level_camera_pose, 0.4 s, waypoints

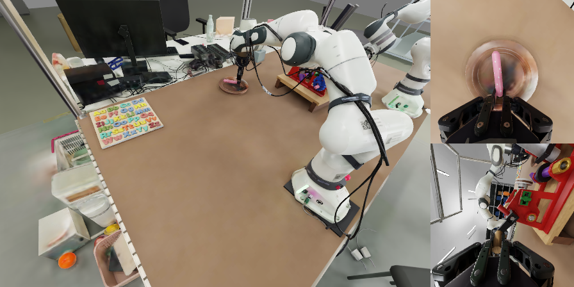R 830 432 999, -68 3 -73, -11 98 14, 20. L 201 623 1080, 2 100 -2, 24 2 97, 19. Camera 669, 5 76 65, 100 -7 0
R708608500432503427489598514020 L550656520502600498524502597019

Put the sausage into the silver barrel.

R708608500432503427489598514000 L554642521508600500521499598000
